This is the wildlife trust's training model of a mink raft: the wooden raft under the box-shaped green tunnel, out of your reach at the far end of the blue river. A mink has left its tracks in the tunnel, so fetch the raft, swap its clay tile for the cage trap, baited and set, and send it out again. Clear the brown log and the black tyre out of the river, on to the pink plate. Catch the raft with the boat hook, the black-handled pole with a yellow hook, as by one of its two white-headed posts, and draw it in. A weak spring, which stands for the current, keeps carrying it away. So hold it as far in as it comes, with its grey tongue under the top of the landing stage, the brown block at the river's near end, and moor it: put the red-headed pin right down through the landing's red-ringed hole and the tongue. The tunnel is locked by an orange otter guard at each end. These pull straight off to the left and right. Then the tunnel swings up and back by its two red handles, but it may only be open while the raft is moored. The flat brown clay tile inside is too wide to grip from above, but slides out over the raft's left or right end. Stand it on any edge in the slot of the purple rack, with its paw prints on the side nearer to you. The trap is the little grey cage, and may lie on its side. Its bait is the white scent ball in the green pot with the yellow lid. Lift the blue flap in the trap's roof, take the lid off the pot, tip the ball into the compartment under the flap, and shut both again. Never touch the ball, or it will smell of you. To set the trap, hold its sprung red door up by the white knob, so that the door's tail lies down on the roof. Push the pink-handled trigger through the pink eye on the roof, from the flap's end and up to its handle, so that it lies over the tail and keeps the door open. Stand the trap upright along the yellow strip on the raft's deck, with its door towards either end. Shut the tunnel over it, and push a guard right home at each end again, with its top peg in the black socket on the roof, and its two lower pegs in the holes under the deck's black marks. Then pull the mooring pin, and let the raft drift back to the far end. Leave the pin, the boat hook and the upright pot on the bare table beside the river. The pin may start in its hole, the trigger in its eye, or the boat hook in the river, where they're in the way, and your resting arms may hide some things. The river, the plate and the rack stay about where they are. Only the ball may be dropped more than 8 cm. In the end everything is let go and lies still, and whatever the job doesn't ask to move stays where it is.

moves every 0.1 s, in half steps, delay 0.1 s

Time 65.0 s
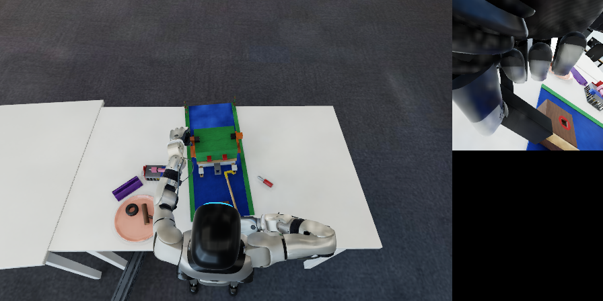C559 R520759319494592539597497523017e573696295 L467743409553581523478486597017e452722336

R569472472504522499490
R596464497508542498490
R602460516509552501490
R609474552511562501490
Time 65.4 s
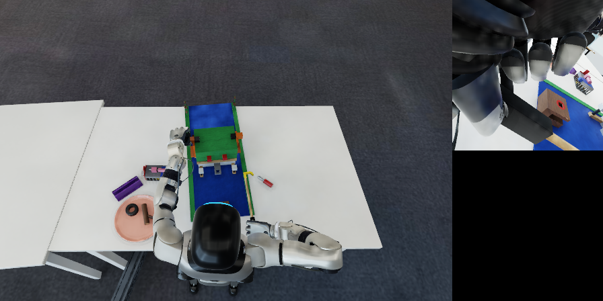C559 R536754318505590543600493503017e571687285 L467743409553581523478486597017e452722336

R608486577509566501490
R607500594508566499490
R608506602510566497490
R603520606510560497490
